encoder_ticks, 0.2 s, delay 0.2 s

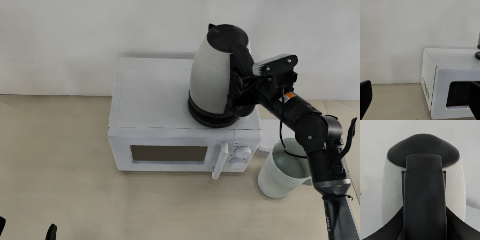R joints 4 87 -100 32 39 -31, 449 -174 477, 86 42 -30, 43 -90 -1, 30. L joints -5 2 -26 -8 30 4, 147 271 353, 99 -14 -2, -14 -99 4, 99. Camera -2 -1 981, 54 -5 -84, -2 -100 4
2091,3039,916,2418,2489,1697,30,1987,2067,1758,1963,2385,2091,99

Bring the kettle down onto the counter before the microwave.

2089,3039,917,2427,2478,1689,0,1987,2067,1758,1963,2385,2091,99
